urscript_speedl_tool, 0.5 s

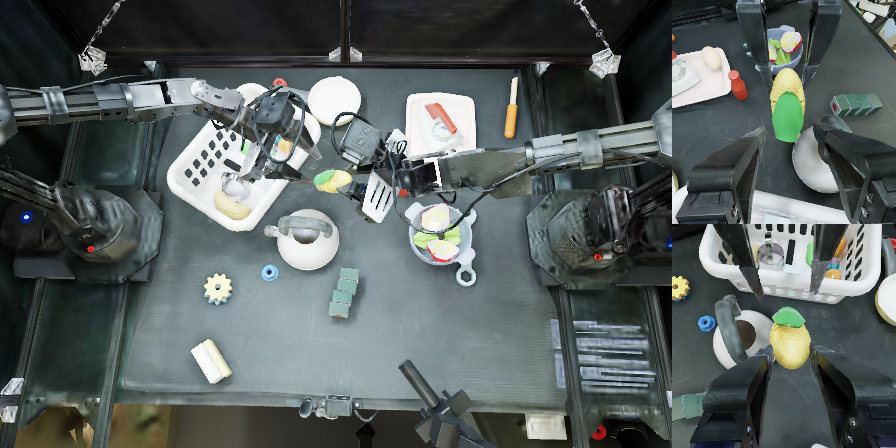R 8 742 330, -67 69 27, 38 1 92, 30. L -51 736 352, 79 55 -29, -32 -3 -95, 41. Camera 925, -1 95 32, 100 1 0

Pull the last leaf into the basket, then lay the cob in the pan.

speedl(in_tool([0.000, 0.000, 0.000, 0.00, 0.00, 0.00]), a=5) # right
rq_move(255) # right
speedl(in_tool([0.000, -0.004, 0.011, -0.06, 0.02, 0.00]), a=5) # left
rq_move(78) # left
